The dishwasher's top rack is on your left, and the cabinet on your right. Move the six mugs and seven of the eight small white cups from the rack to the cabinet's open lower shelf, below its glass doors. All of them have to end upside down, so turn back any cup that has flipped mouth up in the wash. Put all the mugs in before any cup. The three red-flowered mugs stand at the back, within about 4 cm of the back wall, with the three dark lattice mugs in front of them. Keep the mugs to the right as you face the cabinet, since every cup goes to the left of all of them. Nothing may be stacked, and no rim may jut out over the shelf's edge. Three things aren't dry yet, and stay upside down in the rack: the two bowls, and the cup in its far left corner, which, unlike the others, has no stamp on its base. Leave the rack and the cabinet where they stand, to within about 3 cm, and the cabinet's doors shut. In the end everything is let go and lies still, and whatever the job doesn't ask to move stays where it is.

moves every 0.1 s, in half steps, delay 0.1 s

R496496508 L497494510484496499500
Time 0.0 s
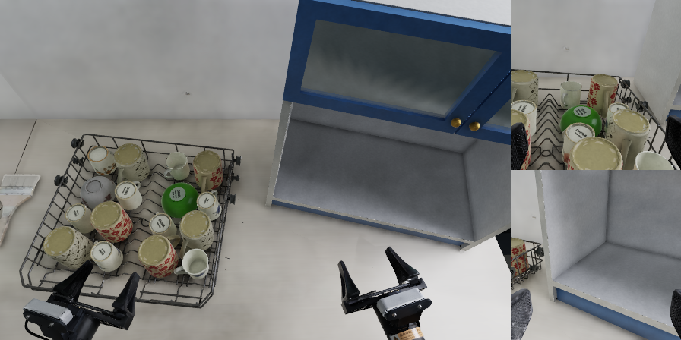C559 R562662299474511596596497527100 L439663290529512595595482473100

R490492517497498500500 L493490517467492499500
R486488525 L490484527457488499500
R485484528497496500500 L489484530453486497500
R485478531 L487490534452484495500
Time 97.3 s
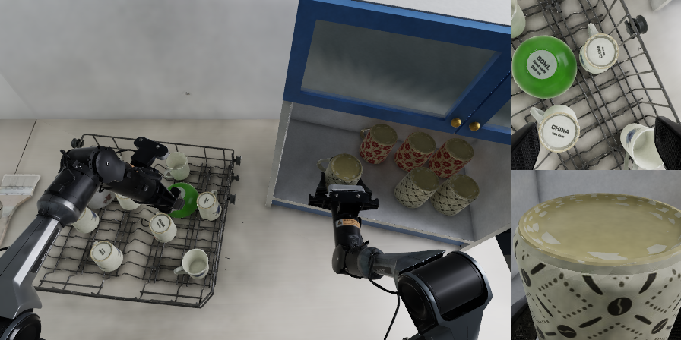C559 R566678355516517597599496484081 L455669331530593521590480460083

R561486506509540506490 L415536470478454514500
R560490501506540505490 L415536468478454514500
R559492497502538506490 L417536466477454512500
R559496492502538506490 L417536464477452512500
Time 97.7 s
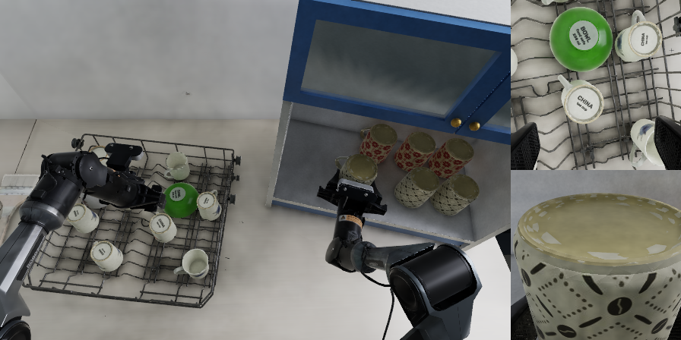C559 R576680355537519591593499462081 L443670329521595522597481488083

R556500489500538507490 L418536461477452512500
R554506486497536507490 L418534458478452514500
R554506496498532504490 L421534456478454514500
R553506509501528502490 L422536453478454514500
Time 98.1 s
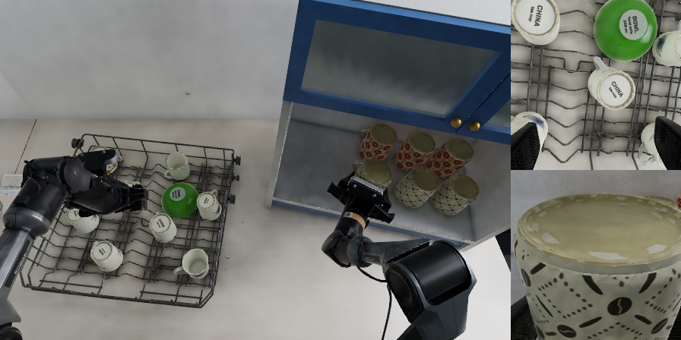C559 R584683352553523582584501446081 L434672326514597520598483513083

R551502530506520498490 L422538450477454512500
R550496545509512496490 L424540446477452512500
R547492555513506493490 L431550441474456511500
R540490555514500492490 L438554438474462511500
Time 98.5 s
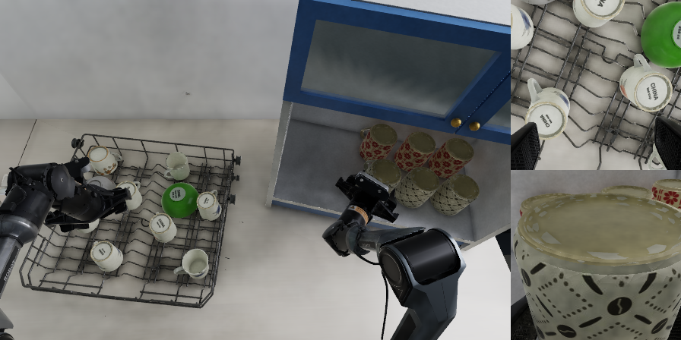C559 R592687357561524576578500438081 L423675321506599516591488540083

R527486545513498493490 L453550448475474510500
R513494528509498496490 L467550455477486509500
R503502515506498498490 L478548459477494506500
R499506508504498499490 L482550461477498506500
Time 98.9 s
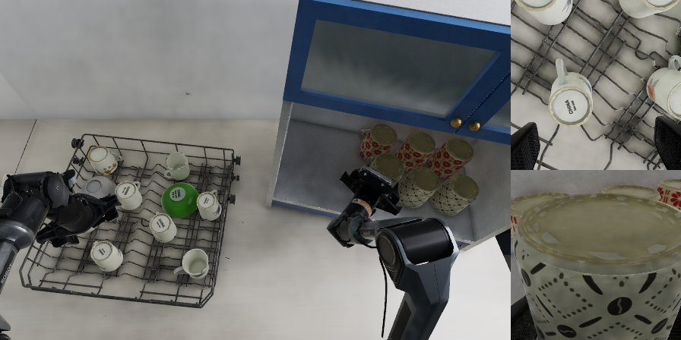C559 R595690361561523576578499438081 L419679316503600509585493552083

R500504507503498500490 L484548464479498505500
R500500507 L484546467481500504500
R499498508504496499490 L485542469482500506500
R499496508 L486538473484502504500
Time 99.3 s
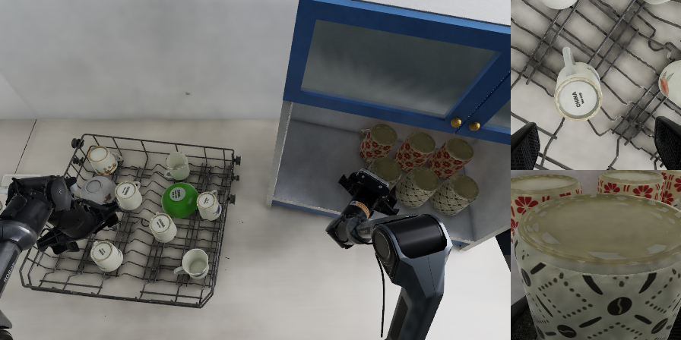C559 R595694361560525576579498438081 L419683313503600504584495553083

R499496508504496499490 L486534478486502505500
R499498506503498500490 L486528481487502507500
R499498506 L487526482489502505500
R499496506 L487526482489502505500
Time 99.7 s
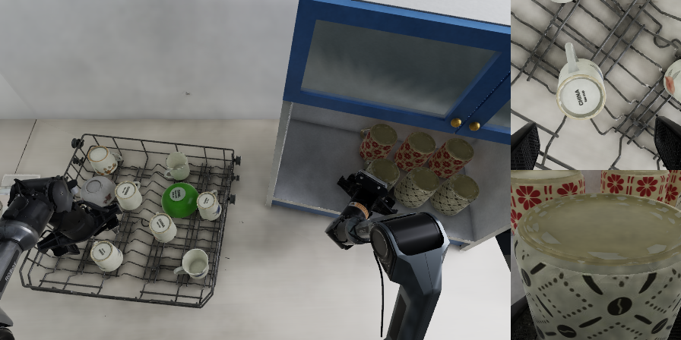C559 R594695361560525576579498438081 L419684313503600503584496554083

R499496506 L487526482489504505500
R501494504 L488520487491504504500
R501494504 L491512491495502504500
R501496504 L495504496
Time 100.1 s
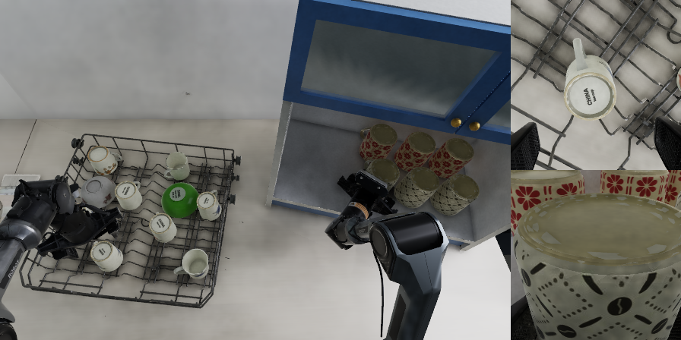C559 R594695362560525576579498438081 L417687311501600499585500553083

R501496504
R500496503
R501496502
R501496502
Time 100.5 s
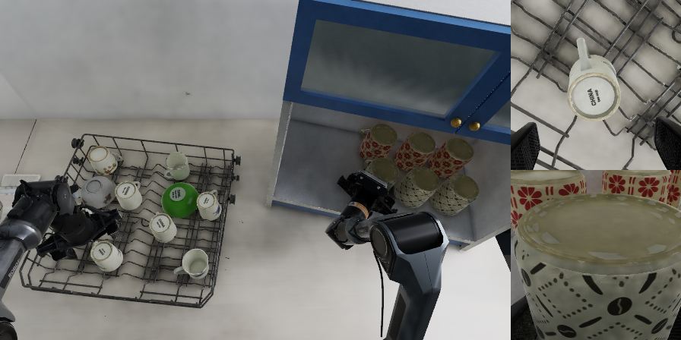C559 R594695362559524577579499439081 L417687310500600498585500553083

R501496502
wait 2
R500498500500500500515 L500522500
R500498500500500500515 L498544501
R500496500500500500511 L498562501
R500504497 L498568501497500500500
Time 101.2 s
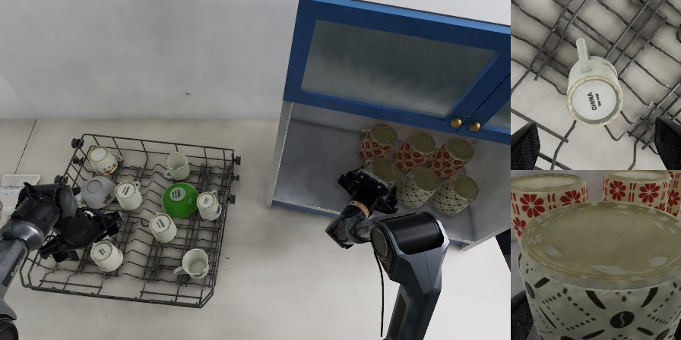C559 R594693363559523577579500439094 L417692310500600498585501553083

R489502481 L498562501
R479498468 L498556501
R465494449 L498542501
R456492436 L500528503
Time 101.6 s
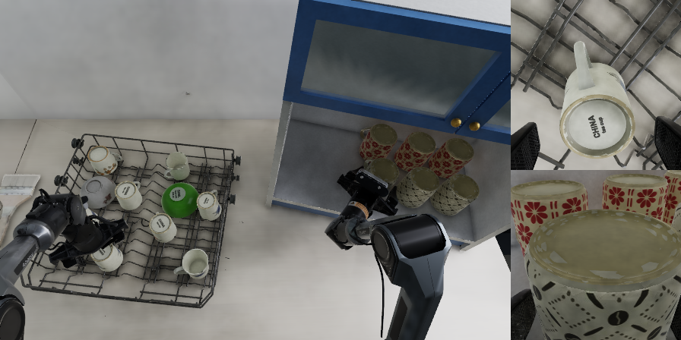C559 R592691360559523577579500439094 L417702310501600497585501553083

R446490435493496500500 L500514503
R441490442492490499500 L501508502
R433492452488482497488 L500504500
R428496461485474493488
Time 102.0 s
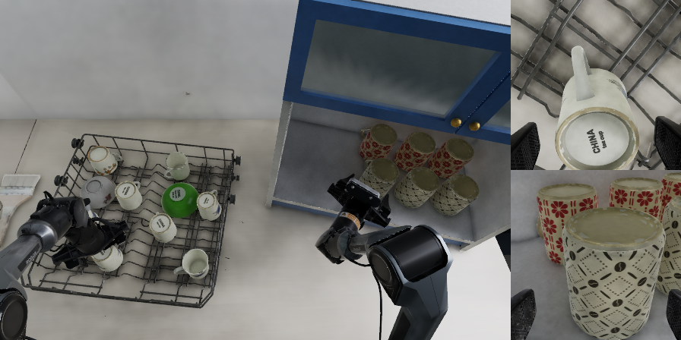C559 R580687351554523581583499445087 L417704310501600497585501553083

R424498466484470492493
R419504467483466490500
R420508464483464490500 L499502498500502500460
R419508462482462488500 L500502500500500500460
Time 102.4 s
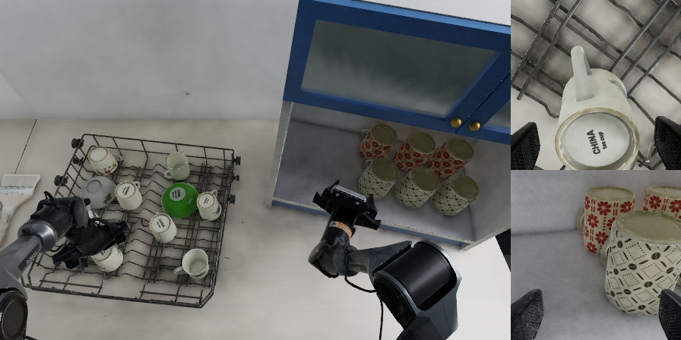C559 R569684347542525587591494458083 L417704310501600497585501553070

R419508460483460487500 L500502500500500500472
R418508458485460486500 L500502500500500500488
R422510453484458484500 L500480500502500499488
R423510452484458484500 L501460502502500499488
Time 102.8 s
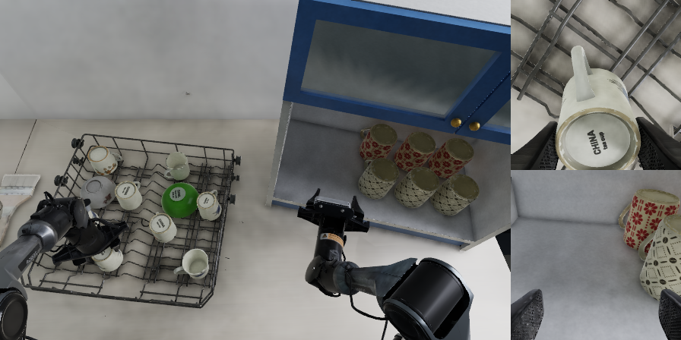C559 R556683342524527593597487479083 L417704310501600497585501553054

R425510448486458483500 L501434502
R426512445487458482500 L501412504
R430512440487456482500 L506404508506500501490
R431514439489456481500 L511406512507500500490
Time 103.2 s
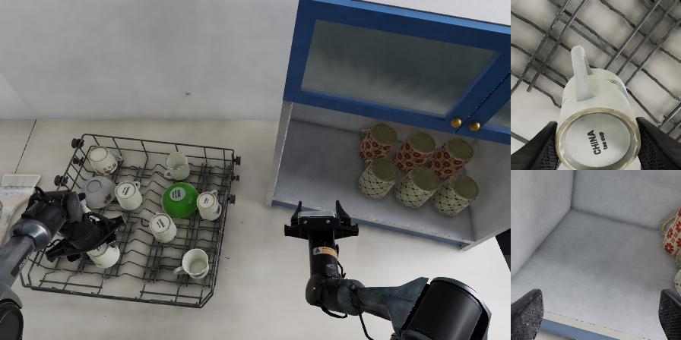C559 R544681335505529595598480501083 L416694311500600498585500553054

R434514436490456483500 L527420527510498500490
R435514434492454481500 L543434543514498499490
R436510435494454482500 L561446550516496498490
R436506435496456484500 L567454553516494496490
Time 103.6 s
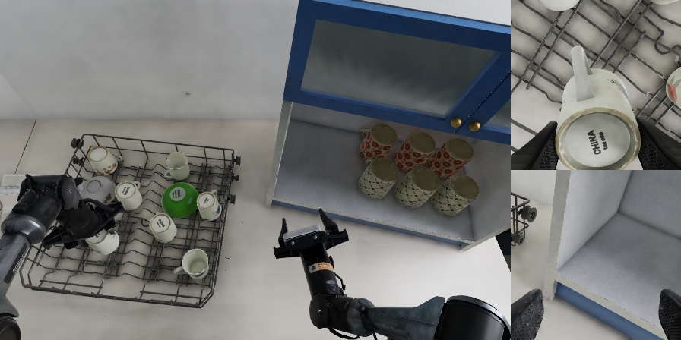C559 R533680325484531594593473524083 L421684317500600505585497552054

R434500439498458487500 L572460549515494494490
R432496443500458490500 L574464545514494492490
R433492447504460492500 L581466540514494492490
R432488450505462494500 L584468538513494491490
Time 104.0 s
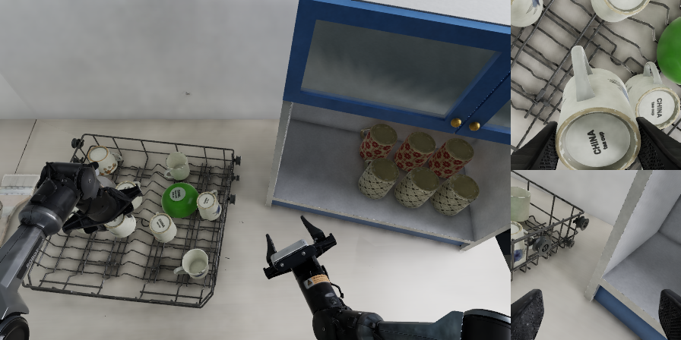C559 R522677317465529589585469543083 L432679325501599513584492553054

R437488457505466494500 L589468535513496488490
R440490464504470495500 L589470532513496488490
R449496485502480496500 L593470529513496488490
R457502499500486497500 L594470528512494486490
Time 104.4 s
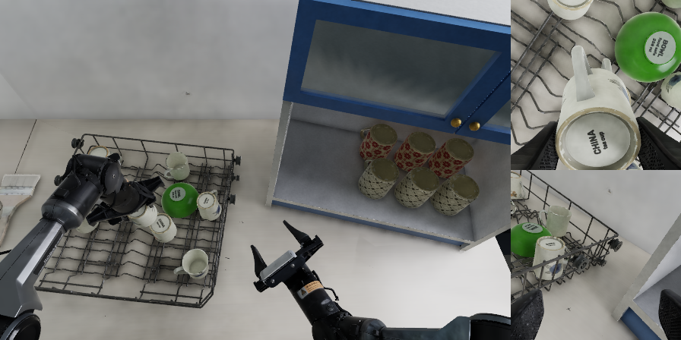C559 R513673313452525584577466554083 L444676329505598518583487554054

R472510503499492496500 L595472523512494486490
R486516501496496495500 L597474519511496485490
R495518496494498495500 L598474513511496485490
R498518497495498496500 L597474509510496483490
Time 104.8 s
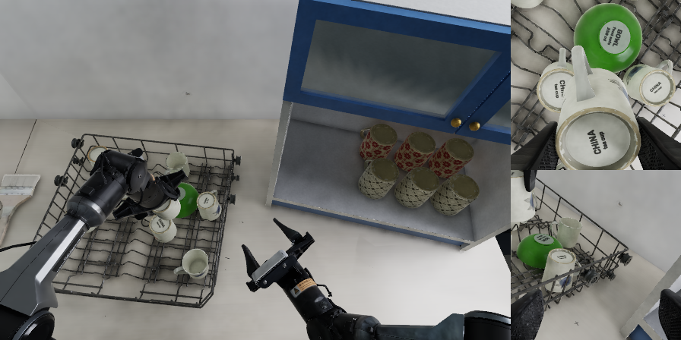C559 R509672313450524583575465556083 L458675332509597522582480554054

R498518497494498495500 L598474503507496483490
R499516498495500496500 L599476500507496483490
R499516498495500496500 L600478495506496484490
R499510498 L599480490506496484490
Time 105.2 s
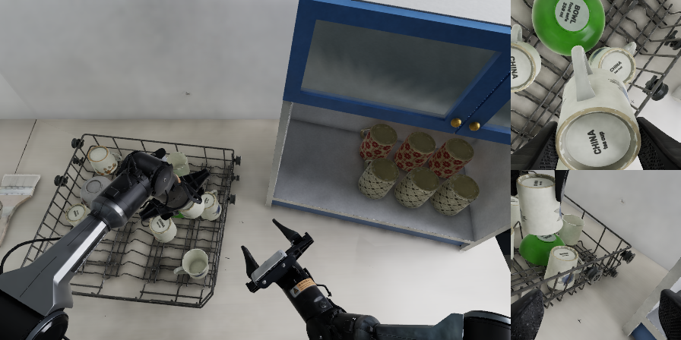C559 R509674313449526582574465557083 L472673331515596524580474554054

R500506500 L596482485503496483490
L596482483503496483490
L568482488502498486490
L562482487502498486490
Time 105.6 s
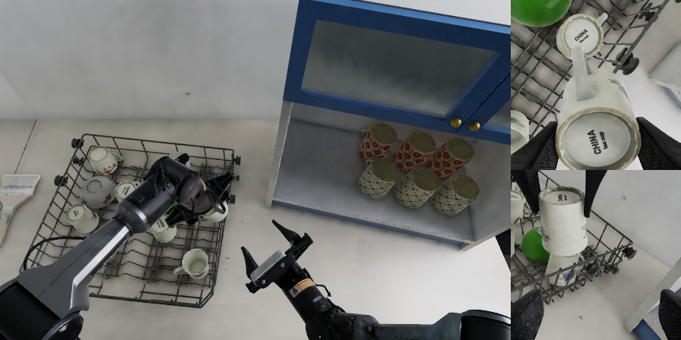C559 R509674313450527582574465557083 L486673328519595524578470555054

L559482487502498489490
L559482487502496489490
L549482489502498489490
L540482491503498490490
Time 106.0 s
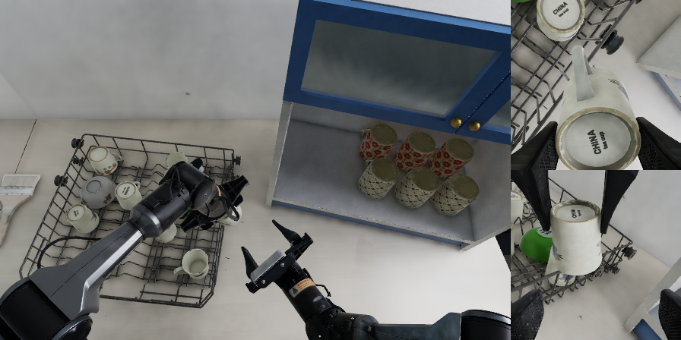C559 R509674313450527582575465557083 L492674326522595524577469555054

L539482492503498490490
L537480493503498490490
L536480492503500490490
L533482494501500492490
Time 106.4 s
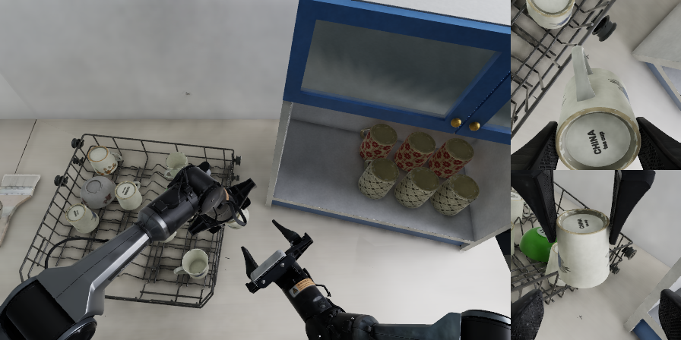C559 R509674313450527582575465557083 L496674325523594524576467556054

L533482494501498492490
L531482492501498492490
L530482491501498492490
L525482494501500492490
